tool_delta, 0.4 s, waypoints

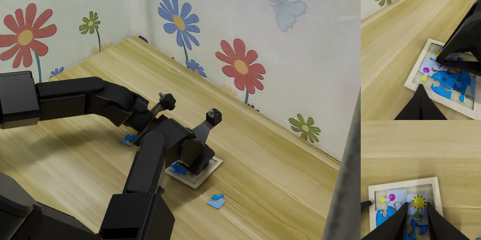R 44 970 948, 32 84 43, 71 9 -70, 28. L -8 970 1006, 80 57 -19, -24 0 -97, 0. Camera 987, 0 66 75, 100 0 0

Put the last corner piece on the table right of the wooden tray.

R517500482500500500497 L473511506498495498500
